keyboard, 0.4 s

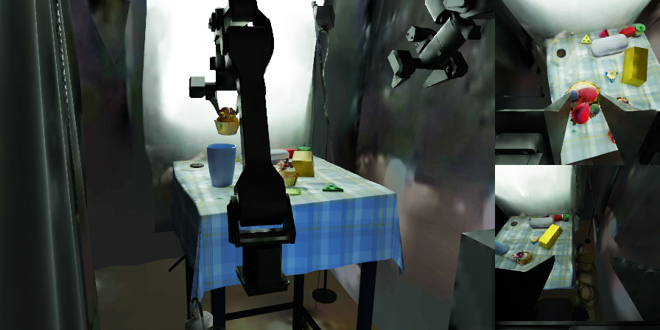R 404 38 1010, -21 67 72, 96 1 27, 86. L -53 109 1043, -5 86 51, 100 0 9, 37. Camera 308, 0 24 97, 100 0 0

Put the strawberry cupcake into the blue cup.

L> a4 r3 s4 k1 q1 x37
